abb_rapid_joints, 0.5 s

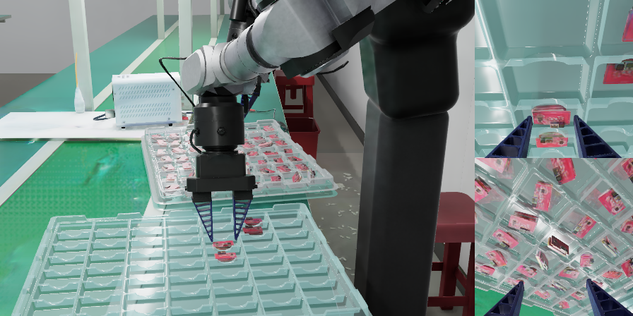R joints -26 -53 26 -129 -55 87 93, 315 -154 112, 16 20 -97, -80 60 -1, 58. L joints -60 53 -76 -99 60 83 106, 318 258 7, -3 23 -97, -99 -14 0, 41. Camera 283 1198 464, 1 -95 -32, -100 -1 0
T_ROB_R: MoveAbsJ [-25.8,-52.7,26.4,-129.3,-55.0,86.8,92.7], vmax, fine, tool0;
T_ROB_R: g_MoveTo 57.9;
T_ROB_L: MoveAbsJ [-59.7,53.4,-76.4,-98.8,59.9,82.5,106.2], vmax, fine, tool0;
T_ROB_L: g_MoveTo 40.7;

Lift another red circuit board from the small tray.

T_ROB_R: g_MoveTo 58.4;
T_ROB_L: MoveAbsJ [-59.7,55.5,-74.1,-104.1,60.9,84.3,104.5], vmax, fine, tool0;
T_ROB_L: g_MoveTo 40.4;
